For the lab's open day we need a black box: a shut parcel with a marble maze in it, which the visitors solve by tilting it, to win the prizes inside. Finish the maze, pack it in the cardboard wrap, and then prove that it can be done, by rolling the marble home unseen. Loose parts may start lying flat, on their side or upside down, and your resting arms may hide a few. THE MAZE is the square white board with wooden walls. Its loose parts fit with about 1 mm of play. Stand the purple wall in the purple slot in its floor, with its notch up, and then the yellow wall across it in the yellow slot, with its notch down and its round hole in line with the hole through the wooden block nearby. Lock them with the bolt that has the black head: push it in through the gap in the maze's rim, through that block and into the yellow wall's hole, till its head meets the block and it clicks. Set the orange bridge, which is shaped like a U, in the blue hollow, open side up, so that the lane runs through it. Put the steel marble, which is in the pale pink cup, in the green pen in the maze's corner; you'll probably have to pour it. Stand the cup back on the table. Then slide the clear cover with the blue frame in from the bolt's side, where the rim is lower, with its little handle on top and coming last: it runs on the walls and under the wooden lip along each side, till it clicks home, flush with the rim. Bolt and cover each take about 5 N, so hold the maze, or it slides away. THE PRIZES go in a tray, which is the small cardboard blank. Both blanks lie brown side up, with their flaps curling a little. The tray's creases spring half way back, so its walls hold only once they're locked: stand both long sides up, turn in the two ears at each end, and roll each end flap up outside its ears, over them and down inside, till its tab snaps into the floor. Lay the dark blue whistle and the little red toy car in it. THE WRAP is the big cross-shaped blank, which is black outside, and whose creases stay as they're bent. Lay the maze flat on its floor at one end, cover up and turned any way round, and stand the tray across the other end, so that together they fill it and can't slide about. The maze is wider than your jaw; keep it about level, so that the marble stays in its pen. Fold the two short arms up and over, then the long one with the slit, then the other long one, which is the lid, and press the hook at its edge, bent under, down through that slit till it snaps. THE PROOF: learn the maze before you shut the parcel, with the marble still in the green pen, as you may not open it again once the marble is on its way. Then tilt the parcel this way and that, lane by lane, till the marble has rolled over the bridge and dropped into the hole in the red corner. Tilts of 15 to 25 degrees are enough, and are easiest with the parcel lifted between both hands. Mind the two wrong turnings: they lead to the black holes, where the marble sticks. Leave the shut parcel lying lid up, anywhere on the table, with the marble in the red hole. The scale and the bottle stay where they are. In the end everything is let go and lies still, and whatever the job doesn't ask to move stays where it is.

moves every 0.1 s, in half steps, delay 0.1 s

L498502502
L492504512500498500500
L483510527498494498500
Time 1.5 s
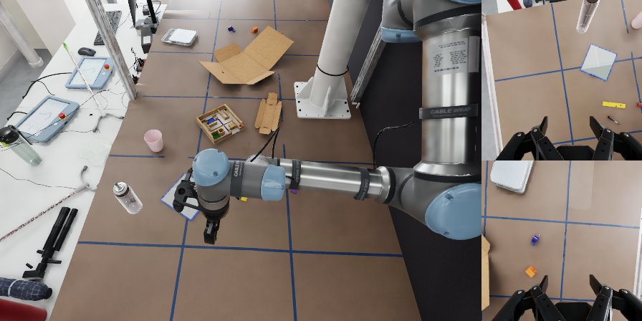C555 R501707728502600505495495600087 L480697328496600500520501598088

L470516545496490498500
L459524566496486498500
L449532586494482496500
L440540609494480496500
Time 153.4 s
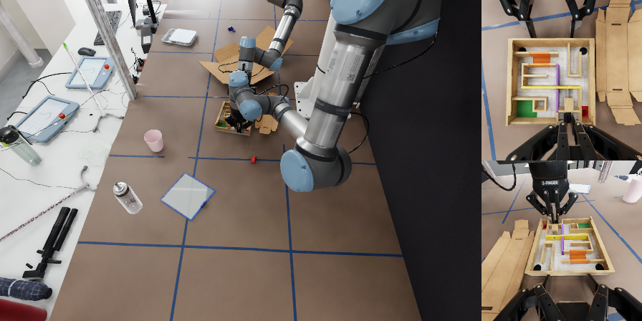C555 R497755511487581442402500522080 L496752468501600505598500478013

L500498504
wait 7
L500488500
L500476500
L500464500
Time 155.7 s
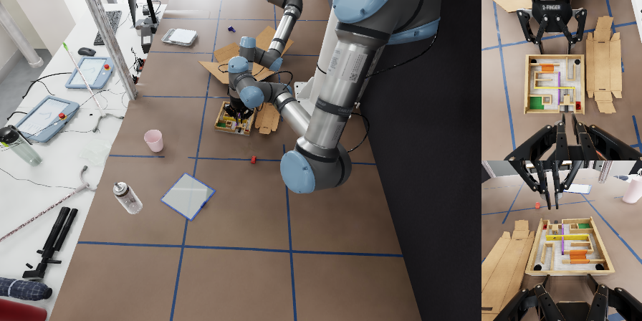C555 R497754511487581442402500522079 L496737469501600506598500478018

L502496498
hold
hold
hold
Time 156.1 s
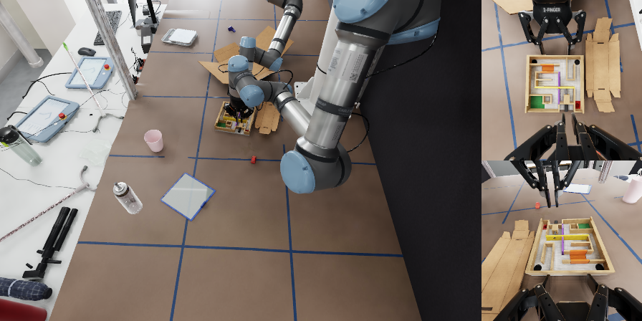C555 R497754511487581442402500522079 L496736469501600506598500478018

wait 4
L498502500
L490504500500494502500
L480506499498486506500
L464512495496476510500
L448514494497464514500
L434518493495454518500
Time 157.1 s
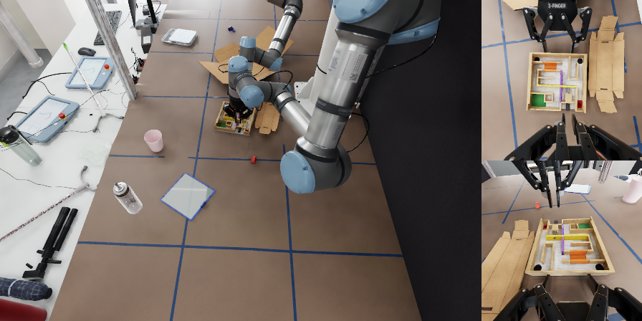C555 R497754511487581442402500522079 L494736469499600505599502483018

L421520489495444522500
L407520488495436526500
L397520484497428530500
L387518483499422534500
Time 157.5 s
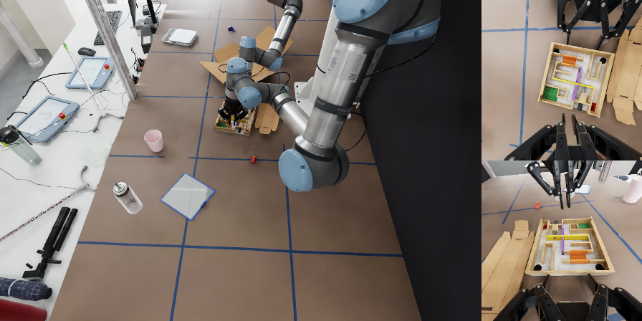C555 R497754511487581442402500522079 L486739467490599501599510504018

L379516481502416538500
L373512479506414540500
L369508479508410544500
L367502477512410548500
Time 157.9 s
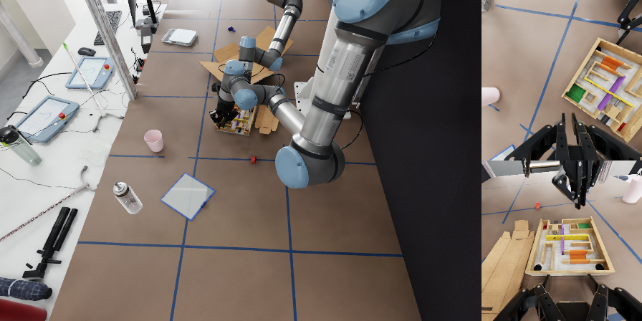C555 R497754511487581442402500522079 L472741465476597495590524537018

L367498477516410549500
L369492477520410551500
L373488477522412553500
L377482477524416553500
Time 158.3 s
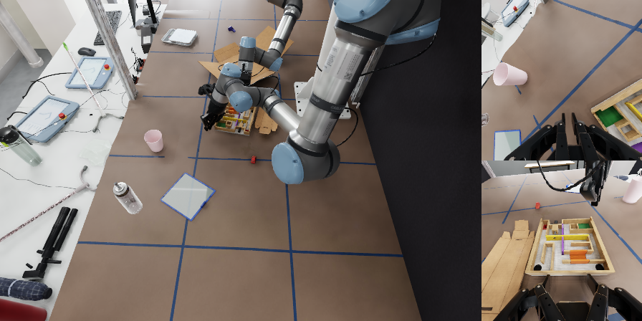C555 R497754511487581442402500522079 L457742462460591488564537568018

L383478479526420553500
L391474478528426553500
L399472480530432551500
L407472482530440549500
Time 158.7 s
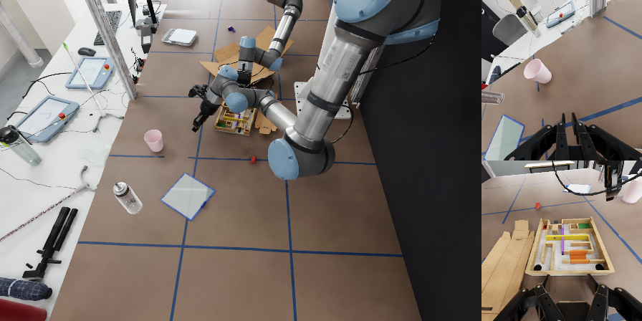C555 R497754511487581442402500522079 L443740460446582481529539587018

L417472483528446545500
L427474487526454539500
L439476488521462533500
L452478492519470527500
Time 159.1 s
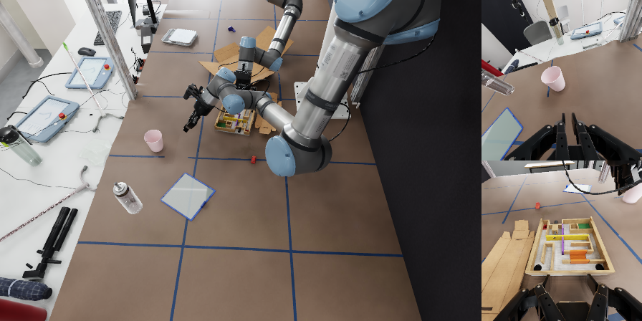C555 R497754511487581442402500522079 L433737458436573476501531595018

L466484493513478519500
L476488497509486514500
L486492499506492508500
L490494498504496506500
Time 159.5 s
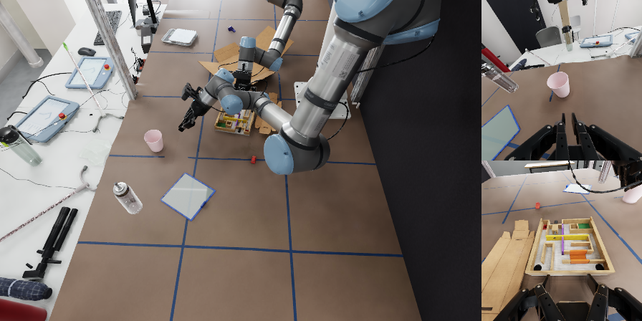C555 R497754511487581442402500522079 L429735457432569474488525596018

L494496500
L494496500
L496498498
hold
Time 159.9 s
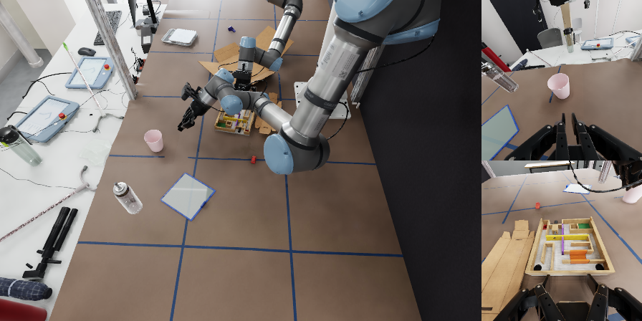C555 R497754511487581442402500522079 L428734457431568474487523596018

hold
hold
L496502498500496500500
L480506497502486502500
L460510494506470508500
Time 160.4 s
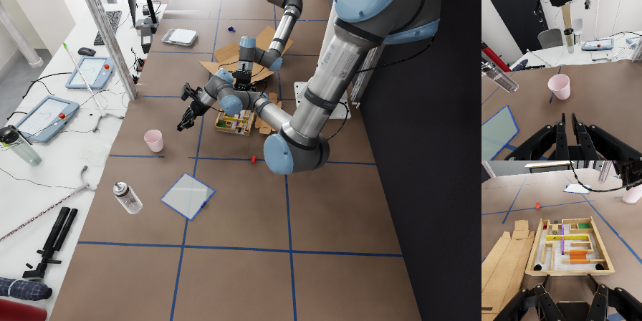C555 R497754511487581442402500522079 L427734457431568474486523596018

L436512491511454514500
L417510485515438521500
L405506482517430527500
L401498480517426531500
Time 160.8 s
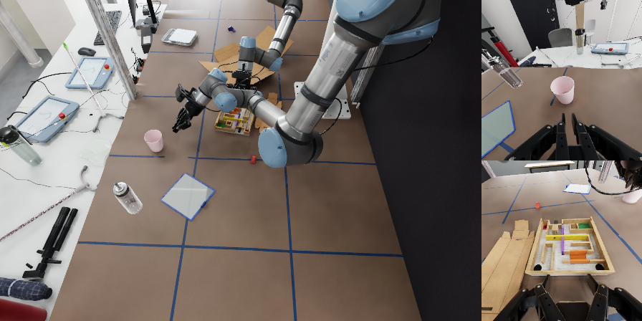C555 R497754511487581442402500522079 L421736455433566465469518593018

L407490482517428533500
L421484483515436531500
L441482488511452526500
L462486492507468518500
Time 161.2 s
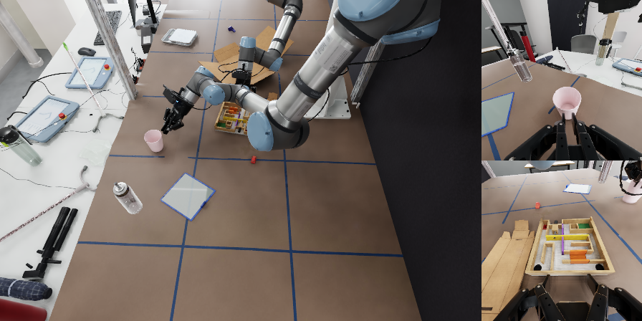C555 R497754511487581442402500522079 L410735453438560450441506581018

L478490497502482512500
L490494498502490506500
L494496500
hold
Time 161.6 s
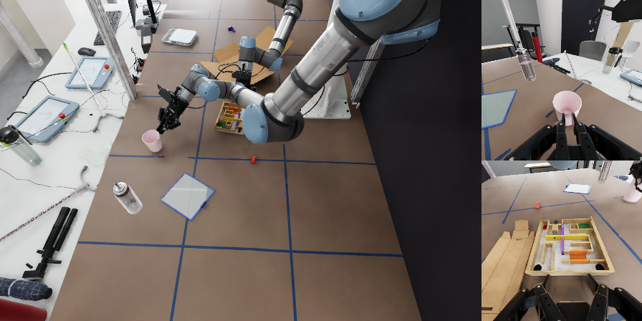C555 R497754511487581442402500522079 L406734452439558445433500574018

hold
hold
hold
hold
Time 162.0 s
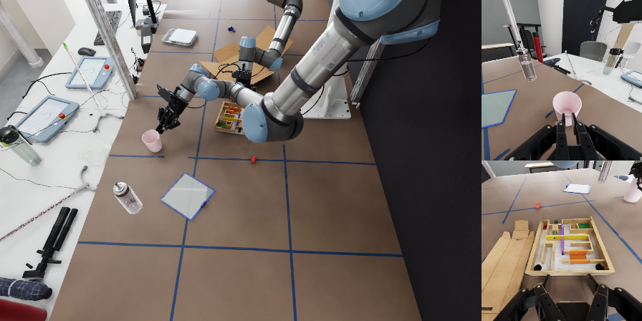C555 R497754511487581442402500522079 L406734452440558445432500574018

hold
L502500500498500500540
L502500500498500500540
L500500500500500500540
L500500502500500500540
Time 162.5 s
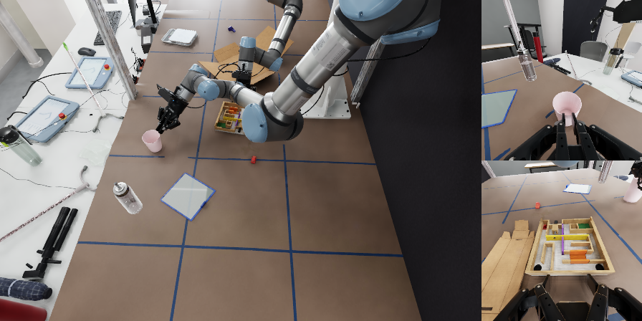C555 R497754511487581442402500522079 L406734452440557444432500574022

L500502502500500500540
L500502502500500500540
L500502502500500500531
L502502502500500500530
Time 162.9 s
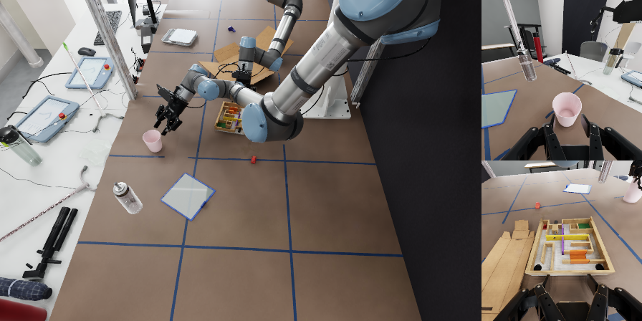C555 R497754511487581442402500522079 L406734452440557444432500573061

L502502502500500500524
L502500502500500500512
hold
hold
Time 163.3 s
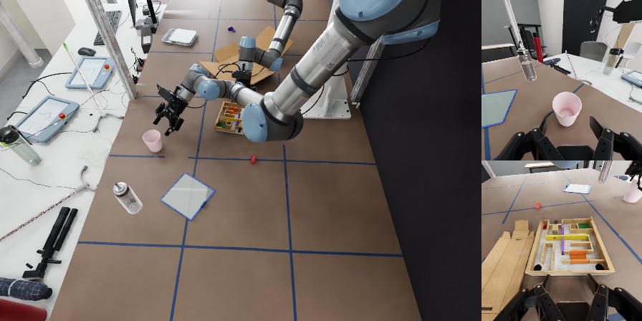C555 R497754511487581442402500522079 L406734452440557444432500573088

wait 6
L490504490
L483508483
L475510477
L471510471
L473508473
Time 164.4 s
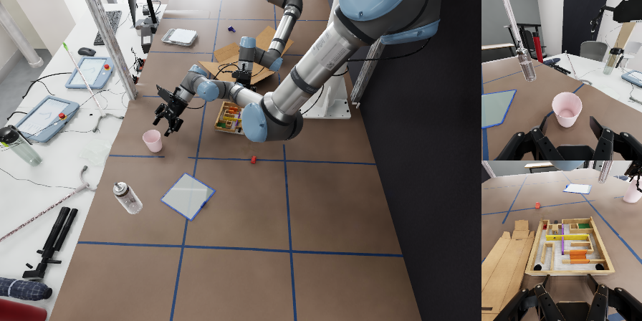C555 R497754511487581442402500522079 L405735451440557444432500574088

L475510475
L477512477
L477514479
L479514481
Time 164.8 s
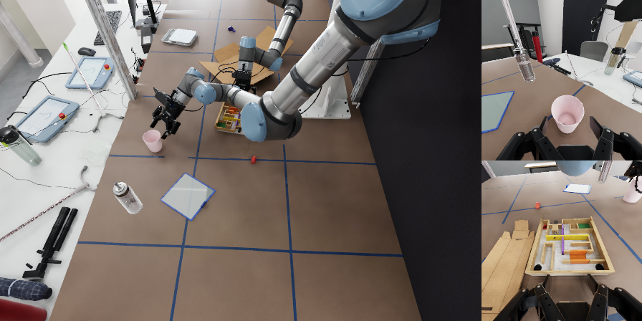C555 R497754511487581442402500522079 L402736448440557444432500574088

L481512483
L481512483
L483510485
L485510485
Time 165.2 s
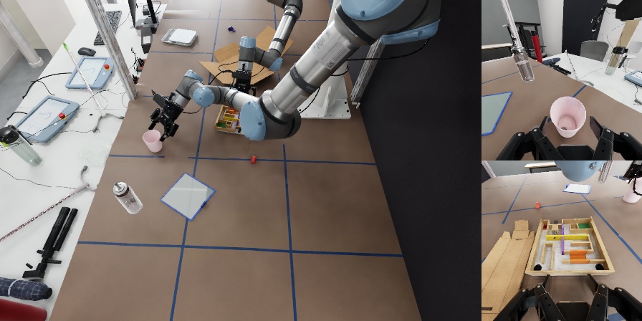C555 R497754511487581442402500522079 L400738447440557444432500574088

L485510487
L487508486
L488506488
L490506488
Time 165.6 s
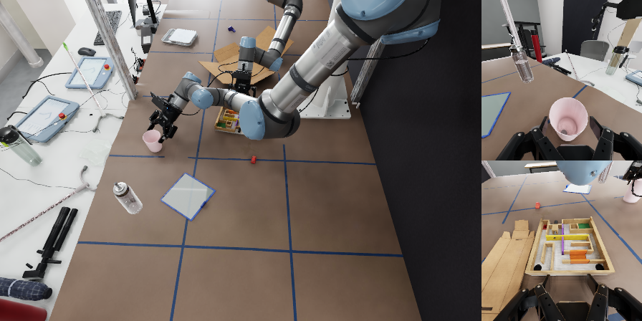C555 R497754511487581442402500522079 L399739446440557444432500574088

L490506490
L490506490
L492504490
L492504490
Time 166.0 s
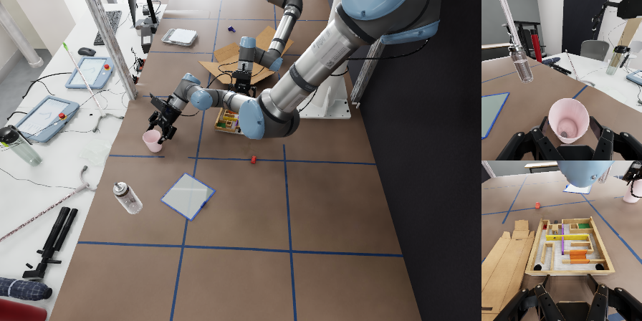C555 R497754511487581442402500522079 L398740445440557444432500574088

L492504490
L492504492
L492504492
L492504492
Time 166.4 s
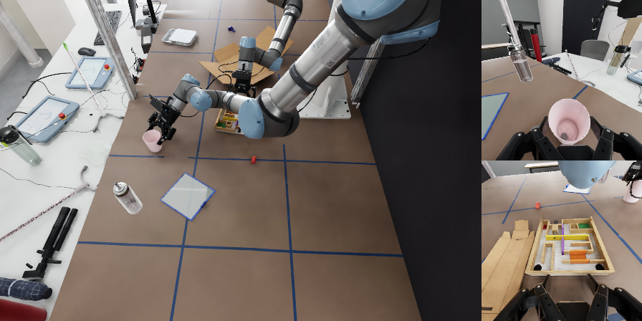C555 R497754511487581442402500522079 L397740444440557444432500574088

L492502492
L492502490
L492502490
L492504490
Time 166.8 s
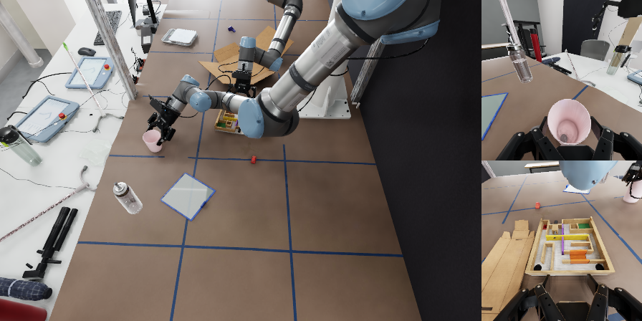C555 R497754511487581442402500522079 L396741444440557444432500574088

L494502492
L494502494
L496500494
L496500496
